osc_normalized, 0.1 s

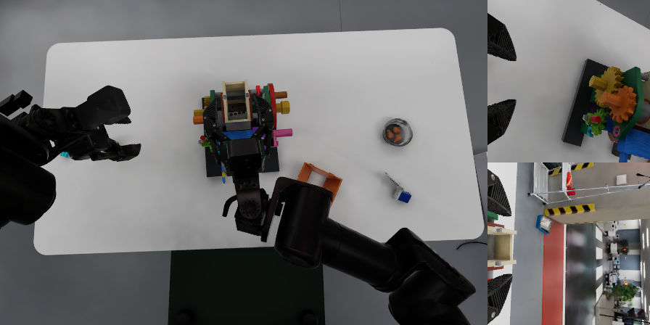R 527 9 242, 96 9 -27, 9 -100 -1, 73. L 470 237 182, 23 -28 -93, -92 -38 -12, 51. Camera 284 -8 867, 17 1 -99, -3 -100 -1

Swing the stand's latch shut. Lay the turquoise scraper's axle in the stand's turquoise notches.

[-0.001, 0.000, 0.012, 0.042, 0.039, 0.060, -0.54, -0.018, 0.059, -0.030, -0.052, -0.043, 0.045, -0.08]
